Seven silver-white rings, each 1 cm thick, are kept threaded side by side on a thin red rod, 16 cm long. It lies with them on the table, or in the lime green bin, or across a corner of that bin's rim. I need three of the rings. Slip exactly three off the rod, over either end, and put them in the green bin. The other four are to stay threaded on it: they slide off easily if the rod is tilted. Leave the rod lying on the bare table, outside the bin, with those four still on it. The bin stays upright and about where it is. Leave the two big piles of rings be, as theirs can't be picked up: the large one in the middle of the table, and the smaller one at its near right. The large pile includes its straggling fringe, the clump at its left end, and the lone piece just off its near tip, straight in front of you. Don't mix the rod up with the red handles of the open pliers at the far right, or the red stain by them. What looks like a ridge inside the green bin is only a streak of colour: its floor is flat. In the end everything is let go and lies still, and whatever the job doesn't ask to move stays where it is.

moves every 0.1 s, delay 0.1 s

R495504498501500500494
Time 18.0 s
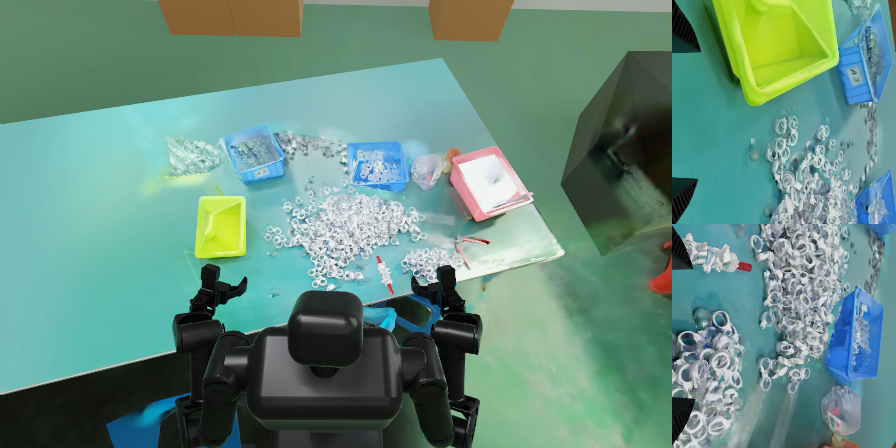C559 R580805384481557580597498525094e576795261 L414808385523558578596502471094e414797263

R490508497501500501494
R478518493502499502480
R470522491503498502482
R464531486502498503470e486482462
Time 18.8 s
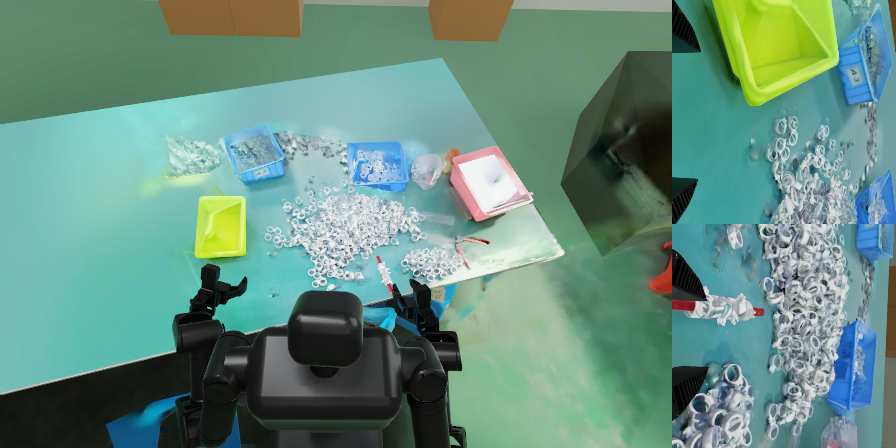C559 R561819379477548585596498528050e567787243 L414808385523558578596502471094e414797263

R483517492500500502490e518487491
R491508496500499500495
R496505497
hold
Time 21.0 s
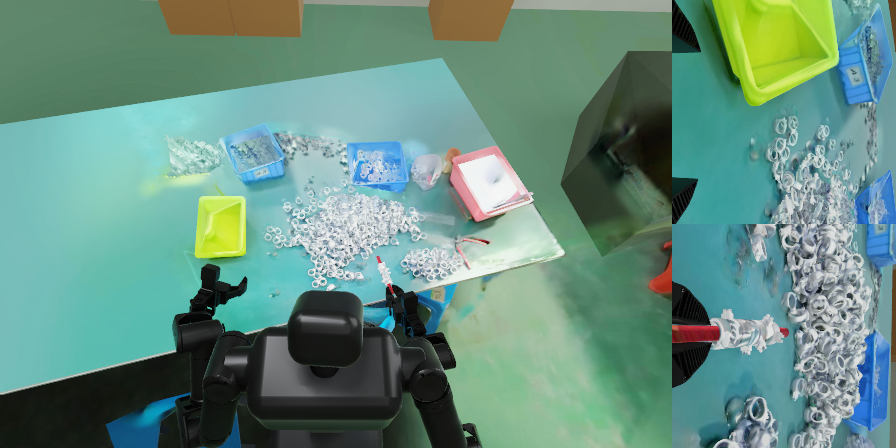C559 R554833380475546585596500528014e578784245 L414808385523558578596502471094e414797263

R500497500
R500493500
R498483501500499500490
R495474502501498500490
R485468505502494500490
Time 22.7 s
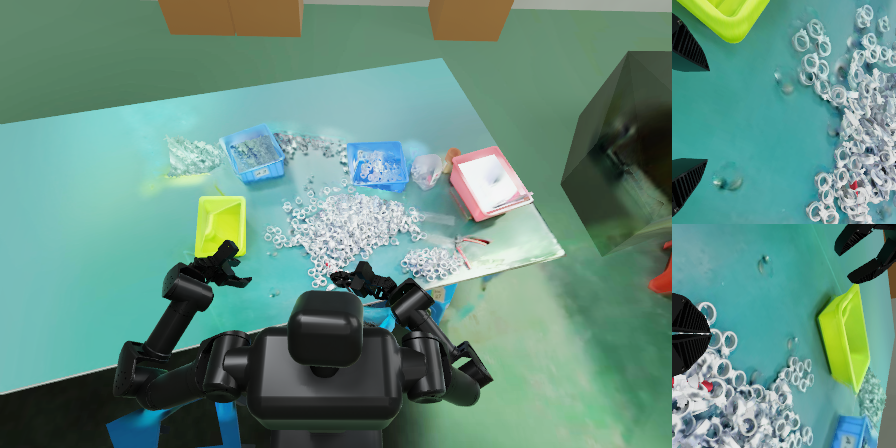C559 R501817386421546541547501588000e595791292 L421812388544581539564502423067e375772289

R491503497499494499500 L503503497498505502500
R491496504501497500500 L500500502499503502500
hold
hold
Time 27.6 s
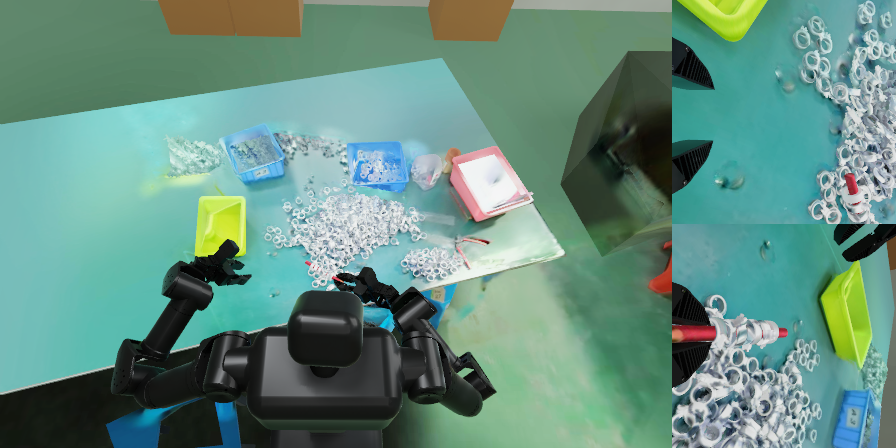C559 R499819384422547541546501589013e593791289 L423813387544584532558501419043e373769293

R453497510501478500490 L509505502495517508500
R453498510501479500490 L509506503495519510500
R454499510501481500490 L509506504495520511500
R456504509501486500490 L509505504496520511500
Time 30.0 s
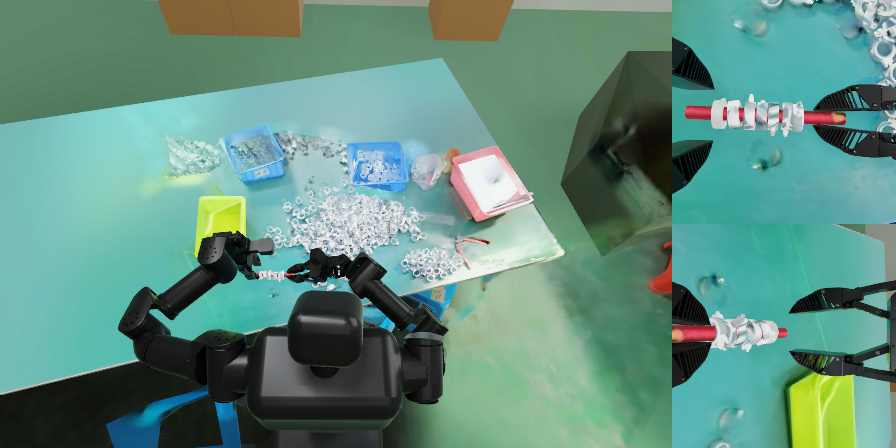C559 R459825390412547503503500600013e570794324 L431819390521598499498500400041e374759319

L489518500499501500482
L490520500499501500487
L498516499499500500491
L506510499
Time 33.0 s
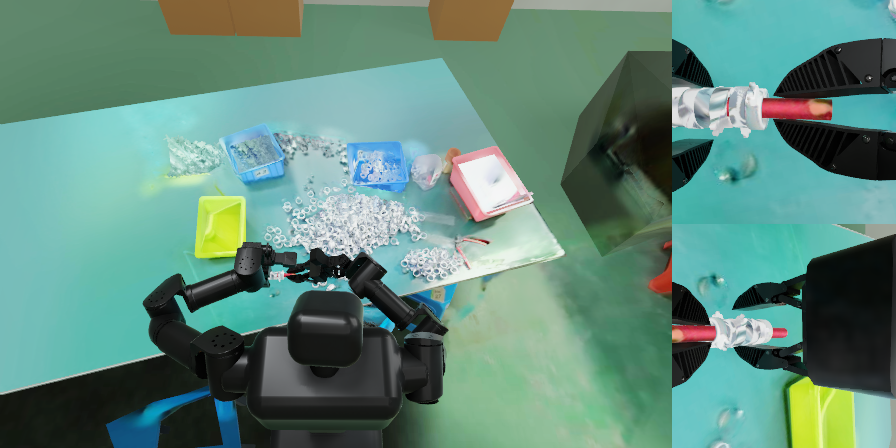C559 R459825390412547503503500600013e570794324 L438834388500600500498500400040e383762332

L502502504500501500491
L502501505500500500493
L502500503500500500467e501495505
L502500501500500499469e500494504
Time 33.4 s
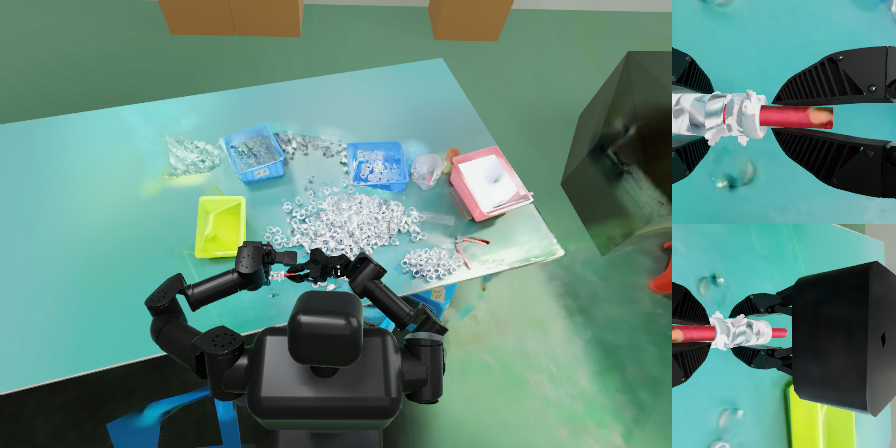C559 R459825390412547503503500600013e570794324 L439835389500600499498499400025e383762332

L500500500500500500476
L500500500500500500476
L501500500500501500476
hold
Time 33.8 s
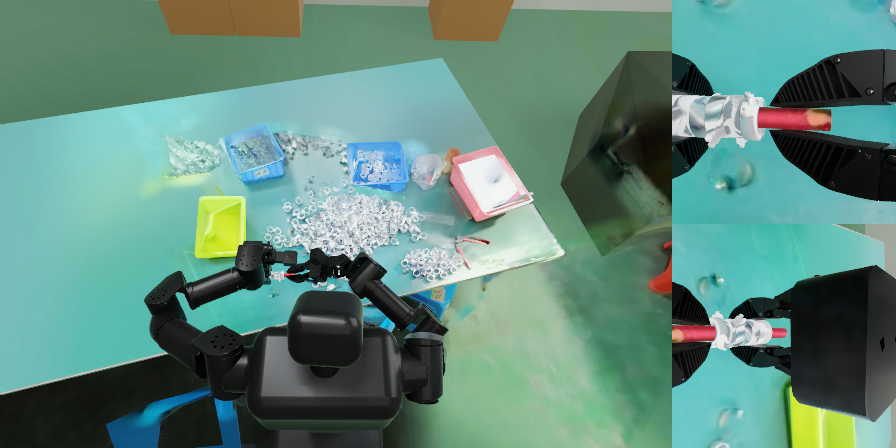C559 R459825390412547503503500600013e570794324 L439835389500600499498499400025e383761333

hold
hold
L499499500
L498498500
L493497500
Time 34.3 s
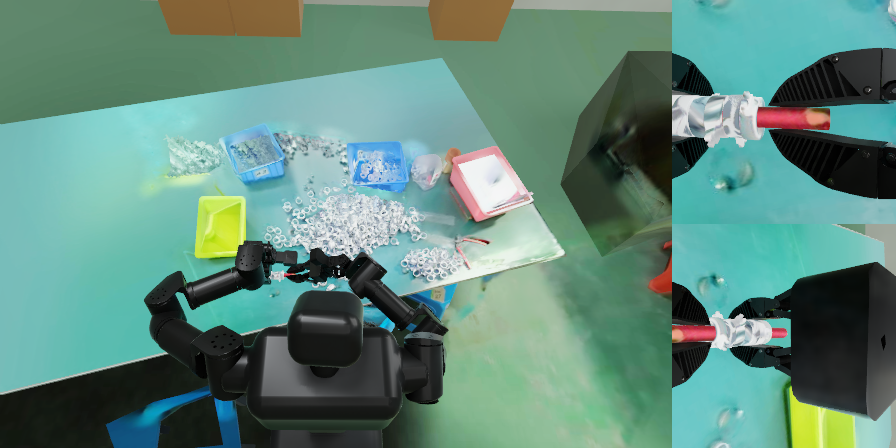C559 R459825390412547503503500600013e570794324 L438834390500600499497499400025e382761333

L488497500
L481498502
L477499501
L473499501
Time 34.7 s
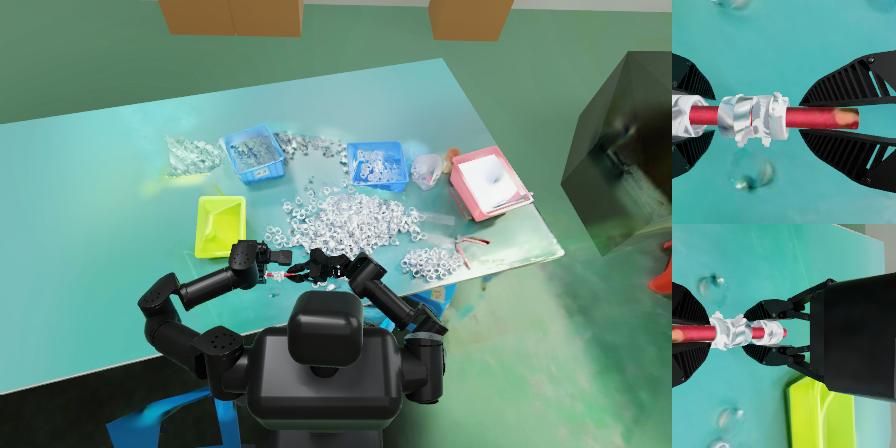C559 R459825390412547503503500600013e570794324 L432833390500600499497499400025e379759329

L472500501
L474500501
L475500501
L481500501
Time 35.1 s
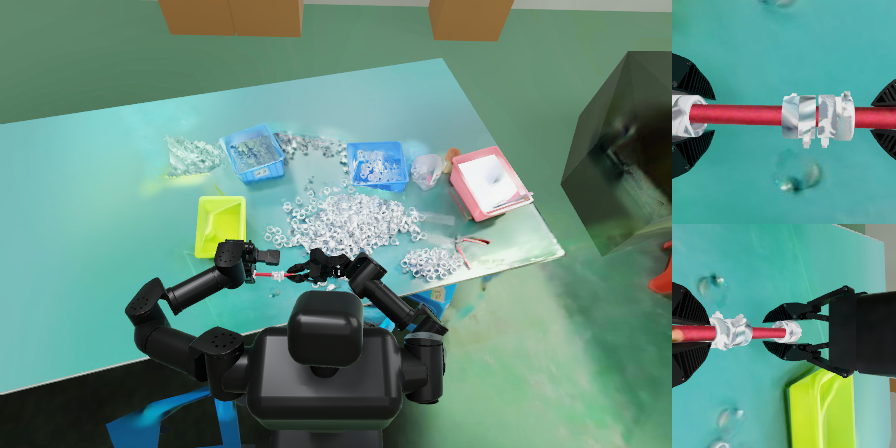C559 R459825390412547503503500600013e570794324 L423833390500600499497499400025e375756325

L487500501
L495500500
L497500500
hold
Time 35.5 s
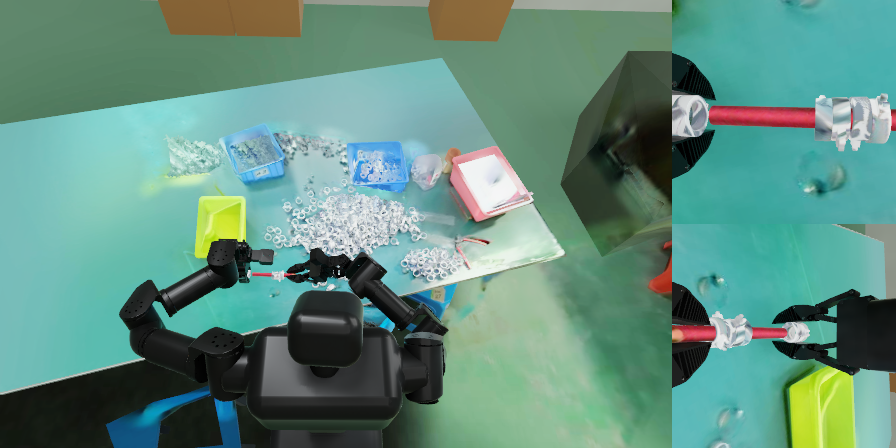C559 R459825390412547503503500600013e570794324 L419833390500600499497499400025e373754323

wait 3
L499493501
L498485502
L497468507
L495456510
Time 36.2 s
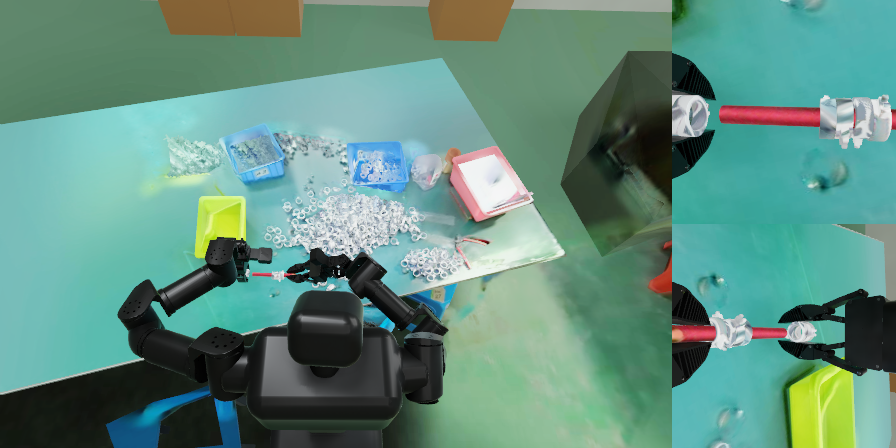C559 R459825390412547503503500600013e570793324 L418829390500600498497498400025e373752323

R500503499 L488459523502498498490
R500505499e503497503 L482469532503496498490
R501511499e503497503 L472482543503494498490
R502516498 L470491550503494496490
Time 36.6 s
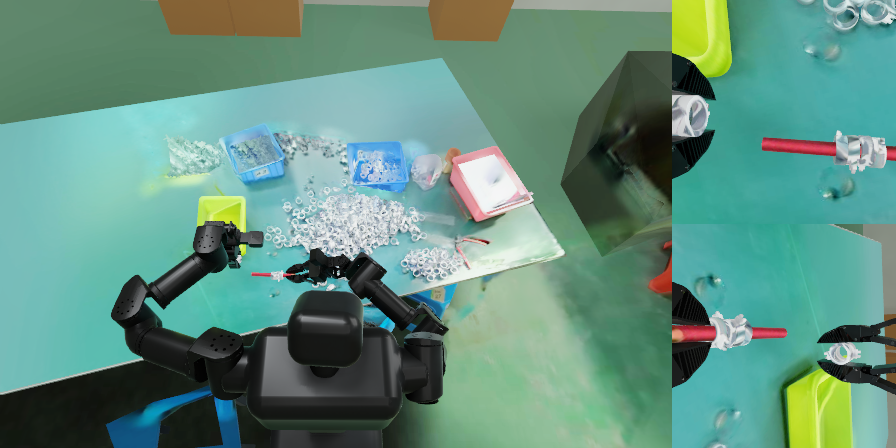C559 R458825389411546503503499600013e570793324 L411815400502600500501500400025e372748325

R501514496 L466495552503493496490
R501510494 L465495552504493497490
R501508493 L470504546503494497490
R501507493 L475513540502496497490
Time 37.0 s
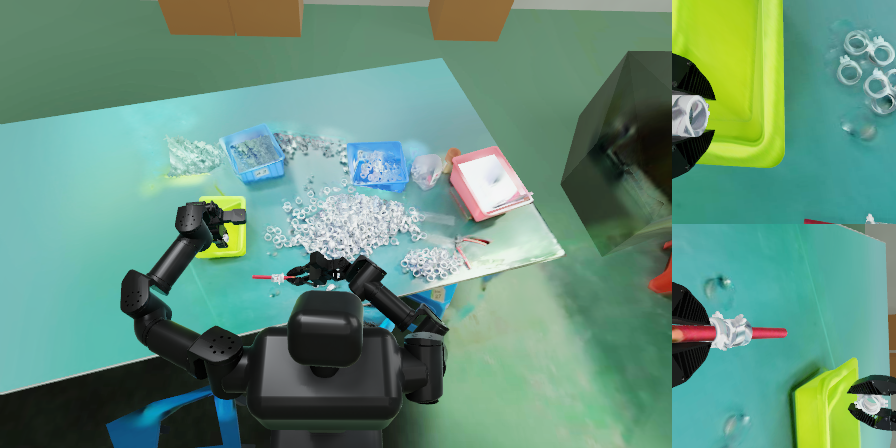C559 R458829388411546503503500600013e571794323 L396814422507600506510505401025e378750333

R500505493 L483529527501497499490
R501504494 L488541518
R501503497 L493542508
R501503498 L495537502
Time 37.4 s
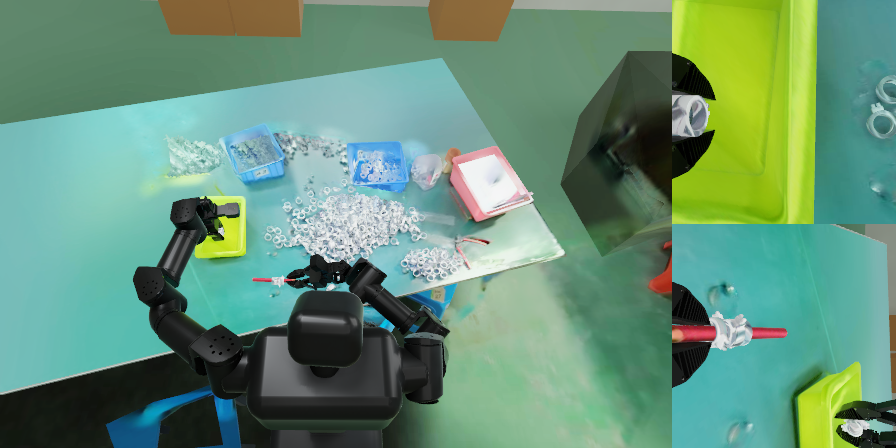C559 R458830386411546503503500600013e572794322 L390828431508599507512506401025e385753340

R501503499e503497504 L498523501
R501503499e504497504 L500514499
R501502500 L501506500
R501502500 L501503499
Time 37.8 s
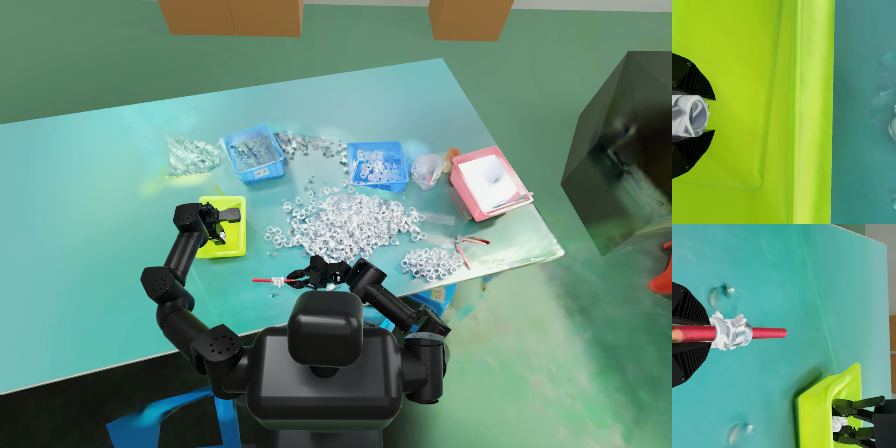C559 R458830386411546503503499600013e572793323 L390834431508599507513506401025e388755342

R501502499
hold
hold
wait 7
R500500500500499500527 L500500501500500500521
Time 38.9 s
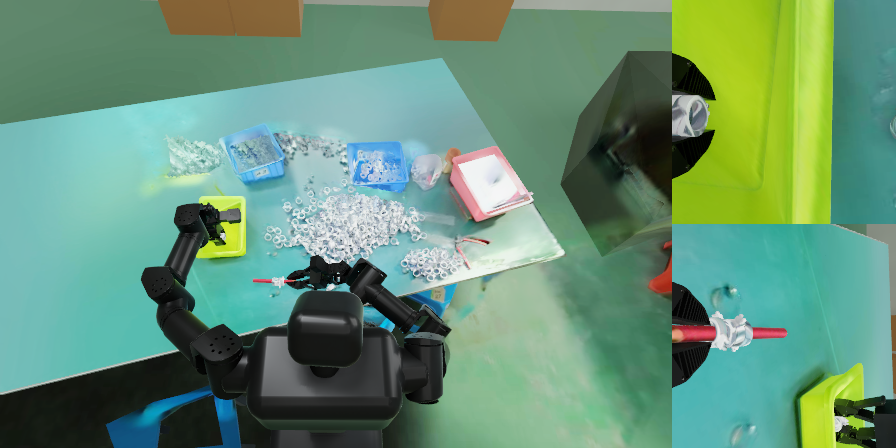C559 R458830386412547503503500600013e572793323 L390834431508599507512506401025e388756342

R500500500500499500527 L500500500500500500521
R500500500500500500523 L499499500500500500519
R500501500500500500510 L499499500500500500508
R503497500 L498492500
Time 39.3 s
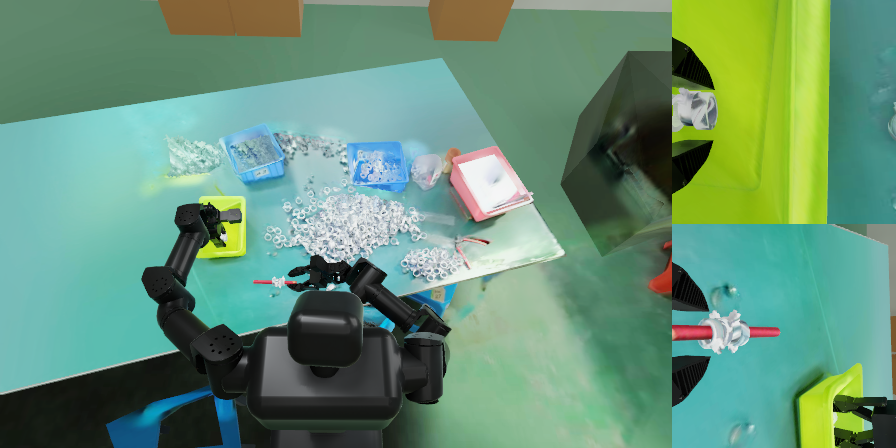C559 R458830386411546503503500600039e573793323 L390835431508599507512506401045e388755342

R506492499 L498486499
R513482499 L499470499
R518475499 L501458498
R524469500500500500508 L501450496501500498500
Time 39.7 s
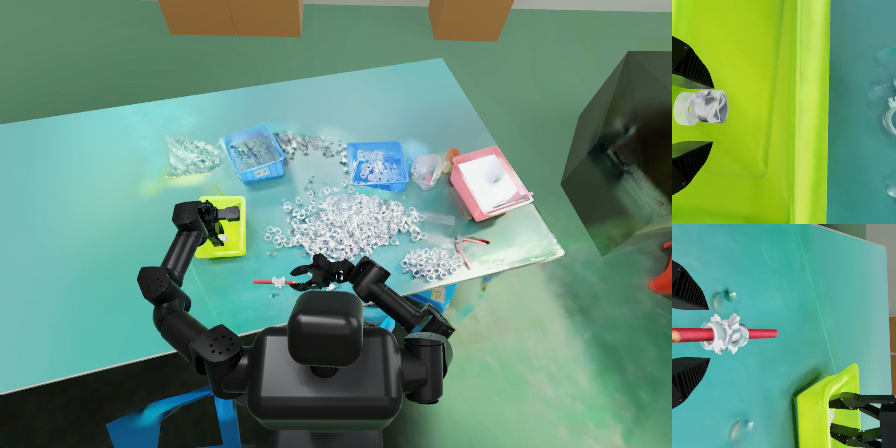C559 R463824385412547502503500600039e577791322 L390825429507600506512505401045e384752339

R528466500500500500508 L501450492501501497500
R532465501501500500515 L500456484499501494511
R533465500502500501511 L501461476497500491511
R524473500501500500511 L499473479497500492513
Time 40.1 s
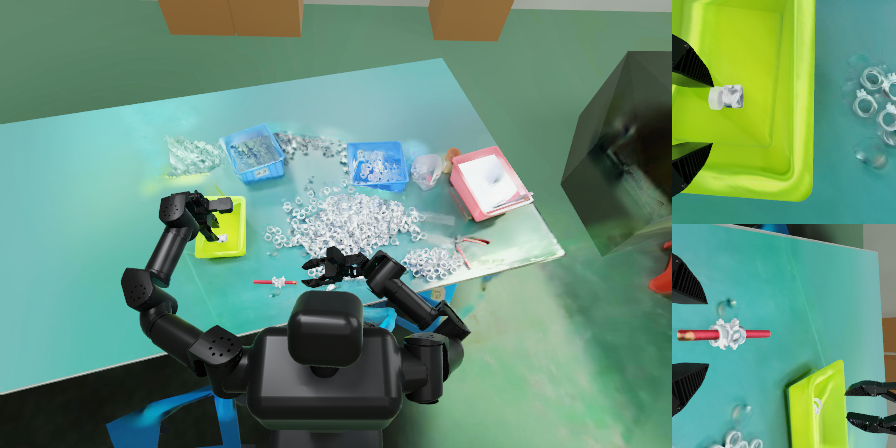C559 R474813385412547502503501600051e585788322 L390809424514599504512502401049e379747335

R516483500500500500506 L499482485498500494508
R507491500 L501492492499500497505
R503497501 L500497498
hold
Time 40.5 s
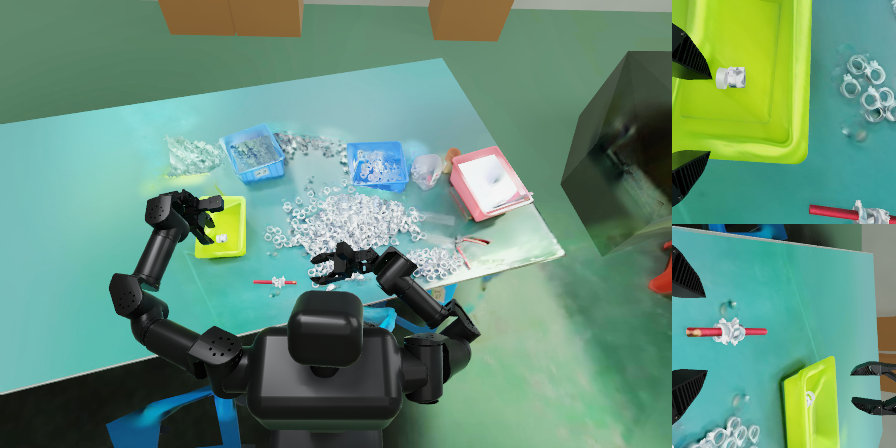C559 R480807385411546502503500600059e590785321 L390803418520598502512499401060e375745331

hold
hold
hold
hold
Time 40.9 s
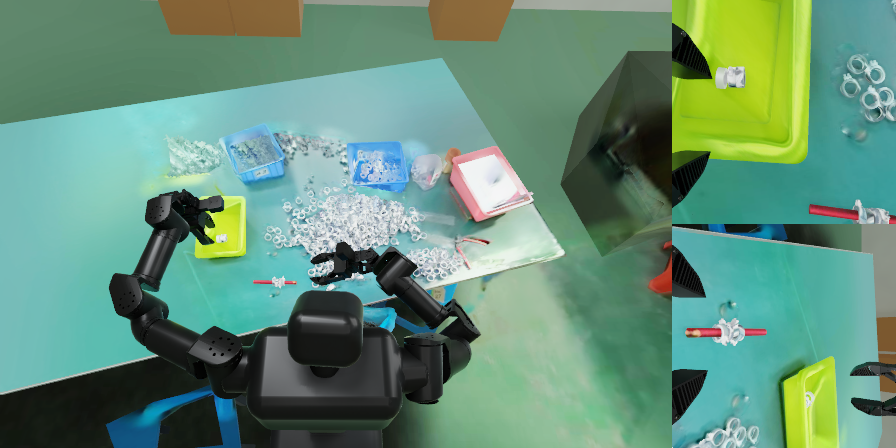C559 R480807385411546502503500600059e590785321 L390803418521598502512499401060e375745331

hold
hold
hold
hold
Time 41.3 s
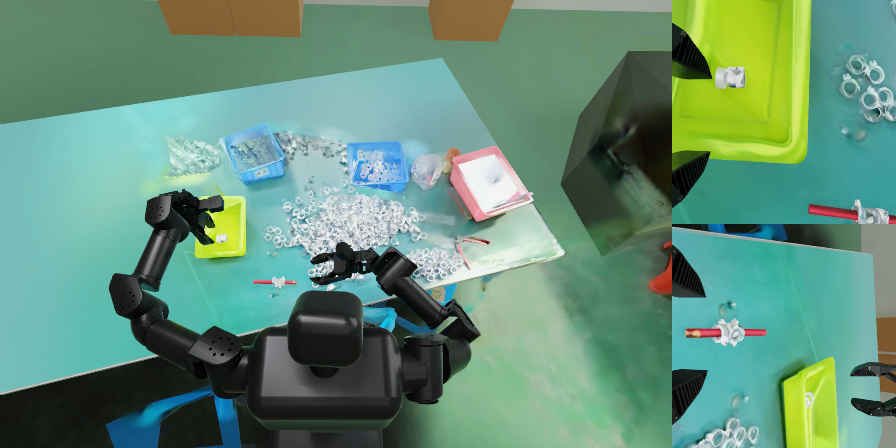C559 R480807385411546502503500600059e590785321 L390803418521598502512499401060e375745331

hold
hold
hold
hold
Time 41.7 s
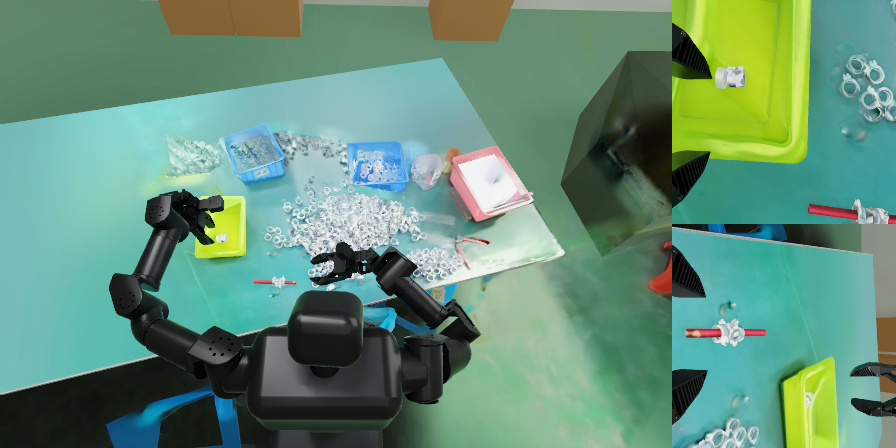C559 R480807385411546502503500600059e590785321 L390803418521598502512499401060e375745331

done
